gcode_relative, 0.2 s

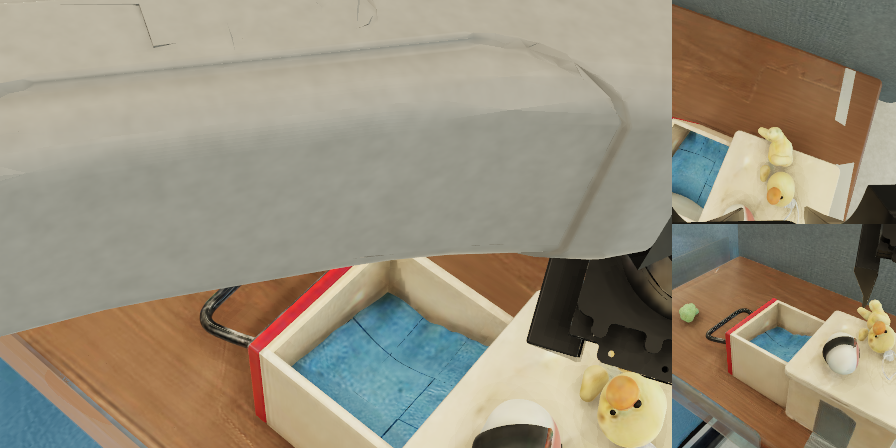R 294 -134 178, 48 18 -86, 35 -94 0, 52. Camera 23 -181 593, 47 39 -79, 64 -77 0

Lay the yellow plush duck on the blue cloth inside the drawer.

G91 G1 X4.5 Y-1.9 Z-2.1 A0.0 B0.0 C0.0 S52.4
